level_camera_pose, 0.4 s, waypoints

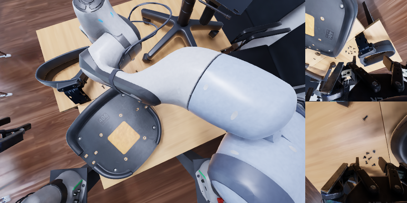R -176 561 310, -12 98 12, 6 13 -99, 53. L -434 424 3, 12 88 46, -96 -1 27, 71. Camera 742, 3 98 18, 100 -3 0
R456640327488598512506513401053 L391606251512588546404499527071

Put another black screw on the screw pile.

R456640327488599512507513401053 L391606251512588546404499527070
